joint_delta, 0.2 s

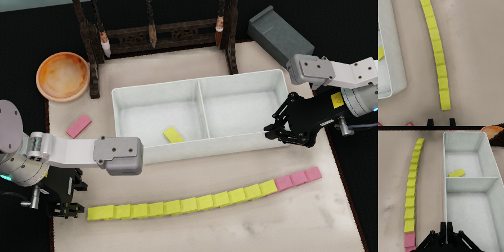R joints 68 40 -93 -54 47 -10 62, 490 -141 69, 0 76 -64, 100 0 0, 2. L joints -88 44 112 -89 -26 26 -54, 420 172 69, -3 -25 -97, -99 15 -1, 28. Camera 161 35 804, 44 -6 -90, -13 -99 0

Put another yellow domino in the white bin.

R500500500500500500500498 L505514499490492507508499
